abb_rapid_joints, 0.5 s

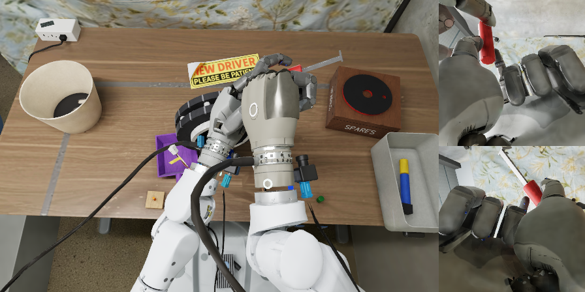R joints -58 -24 -39 -156 -152 14 54, 469 -118 437, 72 -65 -25, -60 -40 -69, 30, tips -37 -153 234, -34 -192 234, -9 -152 134, 12 -153 130, 32 -156 123. L joints 69 2 28 -121 -28 0 6, 471 -89 417, 7 -79 62, 93 -17 -32, 17, tips -50 155 225, -52 184 227, -23 155 128, -2 156 126, 18 165 120. Camera 163 4 823, 41 0 -91, 0 -100 0
T_ROB_R: MoveAbsJ [-57.7,-23.7,-39.3,-156.2,-152.4,14.3,54.0], vmax, fine, tool0;
T_ROB_R: g_MoveTo 30.1;
T_ROB_R: Set_thumb [-36.6,-152.6,233.8];
T_ROB_R: Set_index [-33.5,-191.9,234.2];
T_ROB_R: Set_middle [-9.5,-151.8,134.0];
T_ROB_R: Set_ring [12.0,-153.2,129.6];
T_ROB_R: Set_little [32.1,-156.1,123.2];
T_ROB_L: MoveAbsJ [68.5,2.2,28.1,-120.5,-28.2,-0.4,5.6], vmax, fine, tool0;
T_ROB_L: g_MoveTo 17.1;
T_ROB_L: Set_thumb [-50.2,155.2,225.5];
T_ROB_L: Set_index [-51.6,183.7,227.3];
T_ROB_L: Set_middle [-23.1,155.5,127.6];
T_ROB_L: Set_ring [-2.2,156.3,126.0];
T_ROB_L: Set_little [18.4,164.5,119.5];

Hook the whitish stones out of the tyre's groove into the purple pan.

T_ROB_R: MoveAbsJ [-56.9,-22.1,-44.3,-157.3,-156.2,16.3,56.3], vmax, fine, tool0;
T_ROB_R: g_MoveTo 33.8;
T_ROB_R: Set_thumb [-36.1,-153.4,233.6];
T_ROB_R: Set_index [-33.3,-191.1,234.0];
T_ROB_L: g_MoveTo 0.0;
